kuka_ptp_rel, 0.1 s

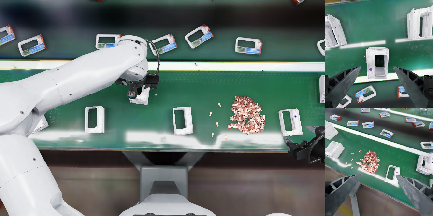R joints -28 37 -6 -126 67 20 20, 245 -400 180, 51 21 -84, 37 -93 0, 82. L joints 4 -57 16 -91 17 -35 -67, 415 99 111, 0 0 -100, 10 99 0, 81. Camera 166 13 1000, 18 0 -98, 1 -100 0

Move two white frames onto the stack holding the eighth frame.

L: PTP_REL {A1 1.15, A2 -0.44, A3 0.37, A4 0.88, A5 1.42, A6 0.02, A7 1.14}
L: GRIP(82.6)
